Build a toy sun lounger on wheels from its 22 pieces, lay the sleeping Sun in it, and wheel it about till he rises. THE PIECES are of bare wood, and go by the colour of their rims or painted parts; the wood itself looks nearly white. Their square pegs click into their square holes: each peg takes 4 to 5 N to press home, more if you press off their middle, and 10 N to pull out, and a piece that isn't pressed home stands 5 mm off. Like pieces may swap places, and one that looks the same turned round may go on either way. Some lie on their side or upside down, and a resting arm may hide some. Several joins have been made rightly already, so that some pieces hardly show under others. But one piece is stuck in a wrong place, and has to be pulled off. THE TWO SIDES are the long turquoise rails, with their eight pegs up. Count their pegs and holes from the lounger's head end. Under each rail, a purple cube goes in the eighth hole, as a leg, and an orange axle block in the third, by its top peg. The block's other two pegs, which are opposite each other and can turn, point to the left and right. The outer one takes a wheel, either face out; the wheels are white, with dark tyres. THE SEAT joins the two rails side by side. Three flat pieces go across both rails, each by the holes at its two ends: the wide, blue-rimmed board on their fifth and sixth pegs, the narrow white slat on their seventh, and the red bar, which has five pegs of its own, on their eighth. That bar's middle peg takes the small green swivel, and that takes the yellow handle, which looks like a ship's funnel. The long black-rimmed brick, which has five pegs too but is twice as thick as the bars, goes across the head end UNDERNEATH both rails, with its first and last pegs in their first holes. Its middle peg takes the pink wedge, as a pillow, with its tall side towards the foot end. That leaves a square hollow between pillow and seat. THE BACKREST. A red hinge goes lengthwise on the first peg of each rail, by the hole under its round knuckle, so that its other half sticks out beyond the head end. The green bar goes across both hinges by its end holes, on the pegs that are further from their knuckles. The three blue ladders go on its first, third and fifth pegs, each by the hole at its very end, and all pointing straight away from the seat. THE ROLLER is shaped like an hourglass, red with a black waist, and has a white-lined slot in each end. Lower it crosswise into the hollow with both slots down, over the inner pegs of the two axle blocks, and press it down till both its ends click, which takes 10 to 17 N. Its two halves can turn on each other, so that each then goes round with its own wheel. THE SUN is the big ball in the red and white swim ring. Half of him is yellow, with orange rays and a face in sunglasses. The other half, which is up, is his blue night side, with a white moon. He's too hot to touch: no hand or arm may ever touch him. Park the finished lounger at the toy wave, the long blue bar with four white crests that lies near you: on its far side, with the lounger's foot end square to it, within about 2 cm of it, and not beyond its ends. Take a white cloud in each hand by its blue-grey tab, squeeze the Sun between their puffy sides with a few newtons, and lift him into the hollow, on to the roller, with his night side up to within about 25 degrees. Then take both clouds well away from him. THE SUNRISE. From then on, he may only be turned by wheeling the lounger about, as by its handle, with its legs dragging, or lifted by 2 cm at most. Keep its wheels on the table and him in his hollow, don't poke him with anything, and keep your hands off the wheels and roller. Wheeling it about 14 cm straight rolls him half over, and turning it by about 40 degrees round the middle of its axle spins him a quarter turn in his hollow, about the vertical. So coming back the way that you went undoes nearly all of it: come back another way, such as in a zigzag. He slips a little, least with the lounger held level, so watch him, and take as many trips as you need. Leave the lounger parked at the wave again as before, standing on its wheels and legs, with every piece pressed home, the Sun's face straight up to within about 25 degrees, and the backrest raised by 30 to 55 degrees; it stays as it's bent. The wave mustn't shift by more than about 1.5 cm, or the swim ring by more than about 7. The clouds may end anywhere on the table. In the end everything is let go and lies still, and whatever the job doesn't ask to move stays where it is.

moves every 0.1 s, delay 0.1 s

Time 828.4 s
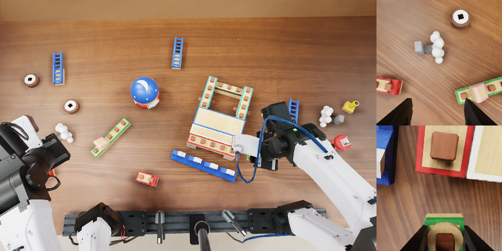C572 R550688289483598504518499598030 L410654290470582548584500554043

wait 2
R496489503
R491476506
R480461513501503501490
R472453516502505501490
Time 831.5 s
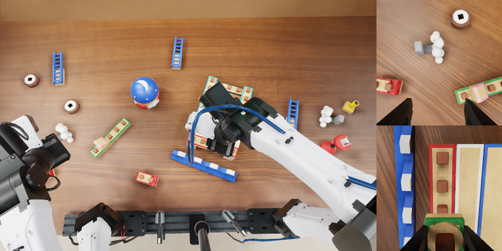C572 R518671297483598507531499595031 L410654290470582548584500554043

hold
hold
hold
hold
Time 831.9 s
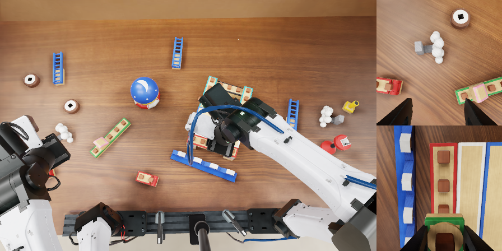C572 R518672297483598506531500595030 L410654290470582548584500554043

R501505501
R501510501
R502509500
R502508500
R501507501
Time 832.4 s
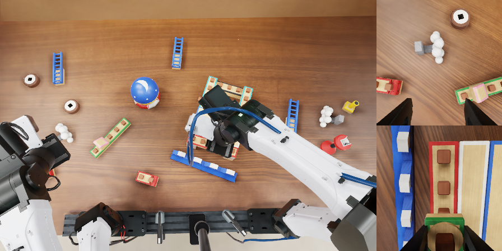C572 R518674297483598506531500595030 L410654290470582548584500554043

R501508501
R502508501
R502507501
R501507501
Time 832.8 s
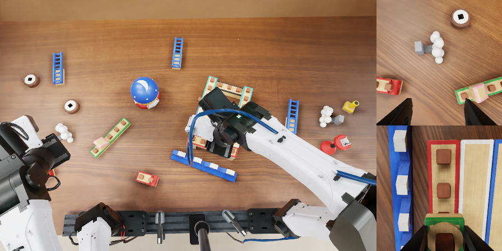C572 R518677297483598506531499595030 L410654290470582548584500554043

R501505500
R501503500
hold
hold
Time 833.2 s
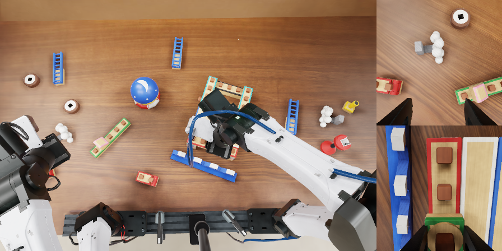C572 R518678297483598506531500595030 L410654290470582548584500554043

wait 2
R501501501
R502502501500500500490
R502503501499500499490
R502503500
R502503500
R502503500499500499490
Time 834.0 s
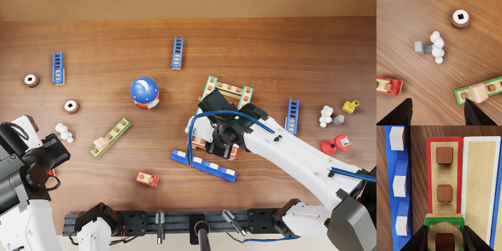C572 R518679297483598506531500595030 L410654290470582548584500554043

R502503500
R502503500
R502501500
R502500500
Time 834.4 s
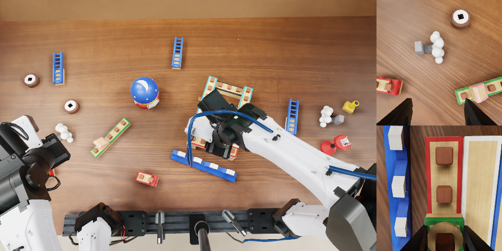C572 R518680297484599505531500595030 L410654290470582548584500554043

R502500500
R502500500
R502500500
R502500500
R502500500
hold
R500503500
R499506500501499500490
R500507498
R501508498
R501510497
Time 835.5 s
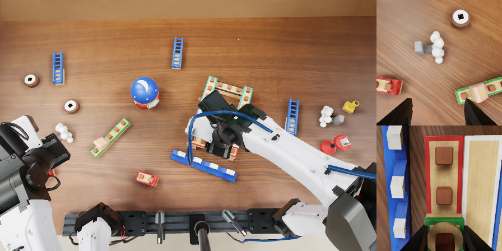C572 R518681297483598505531500595030 L410654290470582548584500554043

R502509497
R501506497
R502506497
R502506497
R501506497
R501506497
R502506497
R502506497
R502506497
R501506497
R501506497
R501506497
R501506497
R501506497
R501502498
R501499500
R501499500500500500518
R500499500501500500518
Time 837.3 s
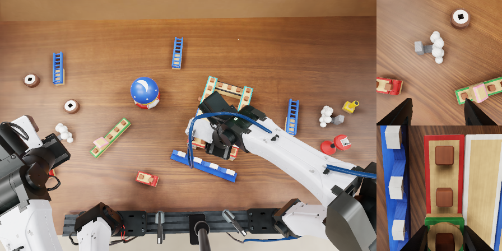C572 R518682297483598506531500595031 L410654290470582548584500554043

R500499501501500500516
hold
hold
hold
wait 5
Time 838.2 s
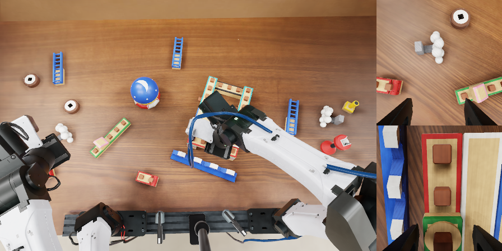C572 R519682297484598506531500595048 L410654290470582548584500554043

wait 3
R499493499501500501500
R499487499502500502500
R500476500502500502500
R501467503503501502500
R501458506503502503508
R500451509505502504508
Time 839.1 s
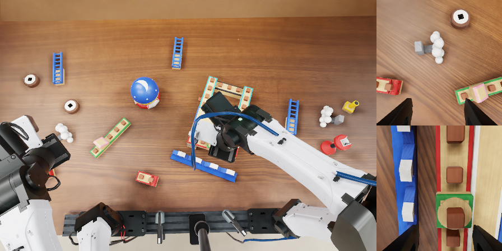C572 R522678294486599502531502595050 L410654290470582548584500554043

R507445507506505505500
R512442506506507505500
R518438507507510505500
R521435509508513506500
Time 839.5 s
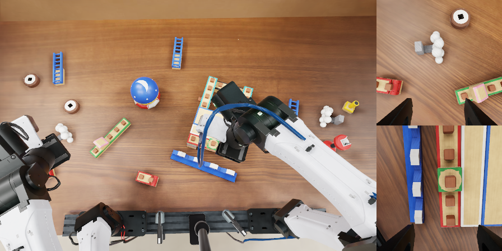C572 R526663292486599503536502593055 L410654290470582548584500554043

R525434511508517506500
R528434512509520506500
R526436520511521507500
R524439526513522507500
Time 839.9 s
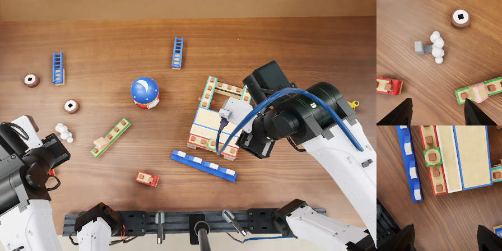C572 R536643293485598510551499586055 L410654290470582548584500554043

R520443532516521508500
R519447535516521507500
R521452537515521507500
R524455538514522506500
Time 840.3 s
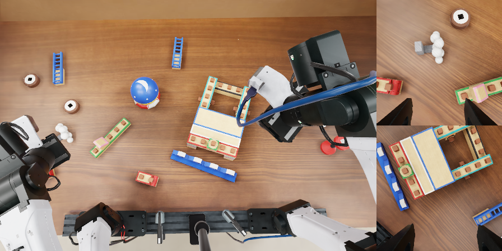C572 R544626302482594529568491573055 L410654290470582548584500554043

R529459538513522506500
R532460537513523505500
R533466534511522505500
R534472531509521504500
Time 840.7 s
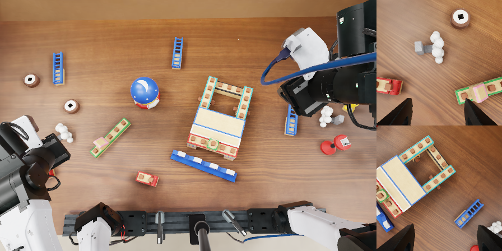C572 R554614314486588545583486554055 L410654290470582548584500554043

R529479525507517504500
R531484523505517503500
R535486522504519503500
R533489520504518503500
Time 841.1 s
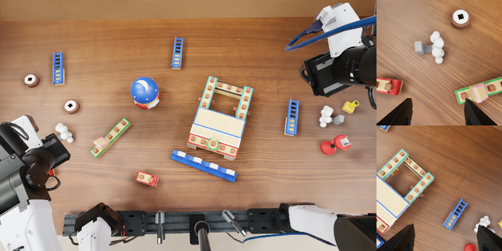C572 R564609321493585551592485537055 L410654290470582548584500554043

R534496517501518503500
R537501515500518503500
R535502514500517503500
R535508510498517503500
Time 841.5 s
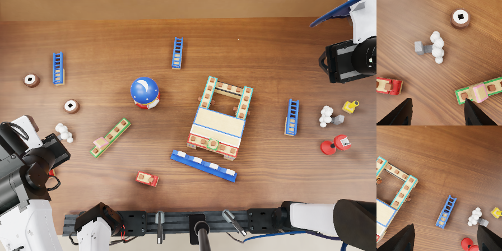C572 R575610325501586550597488520055 L410654290470582548584500554043

R535512508497517503500
R533513507496516503500
R532520505494515504500
R532527503492515505500
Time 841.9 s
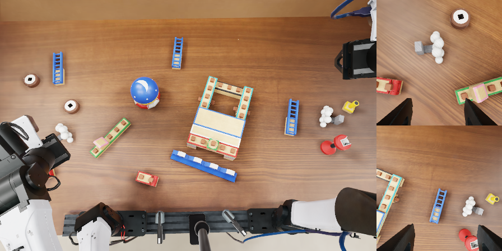C572 R586614326506589546599491505055 L410654290470582548584500554043

R529528500491514505500
R528531499491514505500
R527533498490514505500
R527533498490514505500
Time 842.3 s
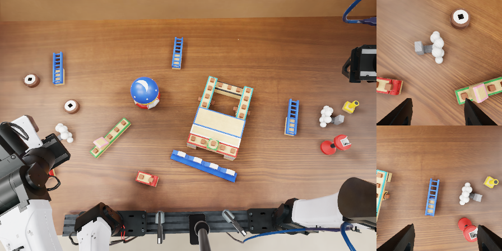C572 R595623324507593535600495492055 L410654290470582548584500554043

R529534501492513504500
R530535503493513504500
R532536504494514503500
R532536507496513503500
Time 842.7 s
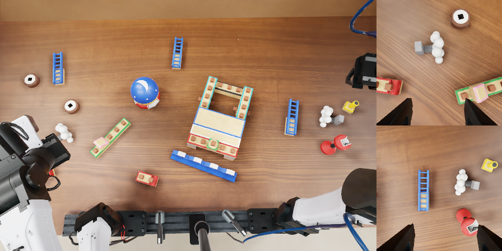C572 R603633323507597525598498480055 L410654290470582548584500554043

R532536509497512502500
R532536510498512502500
R522525507498509502500
R522526506498509502500
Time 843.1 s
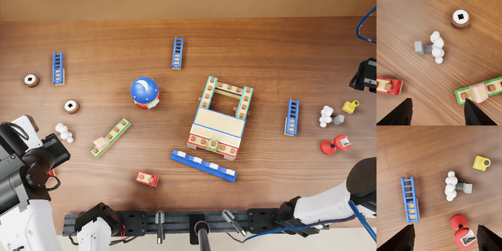C572 R613644326508597522595499470055 L410654290470582548584500554043

R525528508499509501500
R531536509499510501500
R522530505498508501500
R521530504498508502500
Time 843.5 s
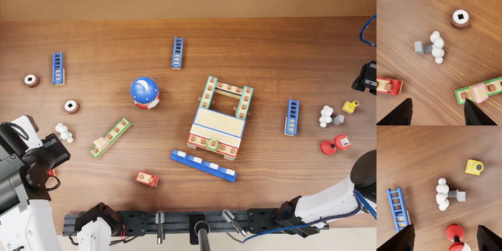C572 R620652328509597521593500463055 L410654290470582548584500554043

R523531506499508501500
R529537507499509501500
R520532502497507502500
R519532502498507502500
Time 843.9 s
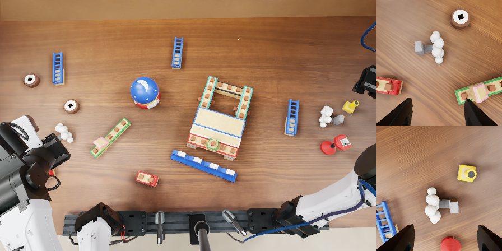C572 R627661330509598519591500458055 L410654290470582548584500554043

R521533505499507501500
R525540506499508501500
R518534502497506502500
R515531501498506502500
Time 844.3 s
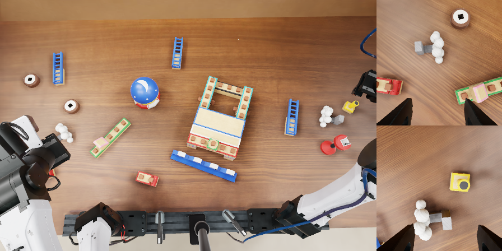C572 R632670331510598518589500454055 L410654290470582548584500554043

R515527503499505501500
R516527503499505501500
R513528501498505502500
R511522501499505501500
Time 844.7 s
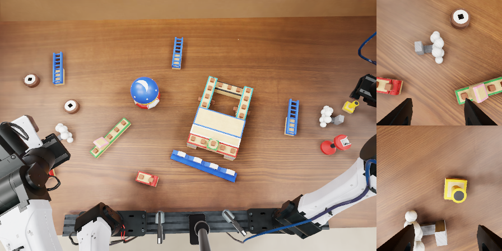C572 R636677332509598517587500451055 L410654290470582548584500554043

R510518502500504500500
R509517501500504500500
R509518500499504501500
R508519499498504502500
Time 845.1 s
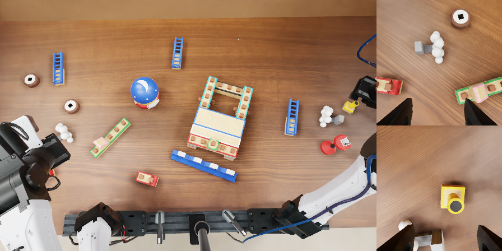C572 R638681333510598517587500450055 L410654290470582548584500554043

R508518499499504501500
R509516501500504500500
R508513501500504500500
R506512499499503501500
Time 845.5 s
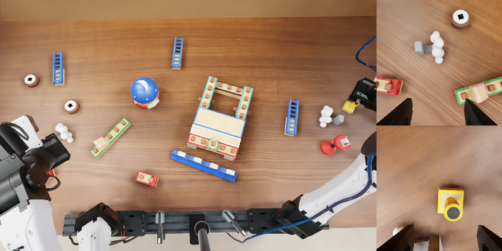C572 R639684333510598517586500449055 L410654290470582548584500554043

R505511499499503501500
R506509499499503501500
R505508499499503501500
R505508500
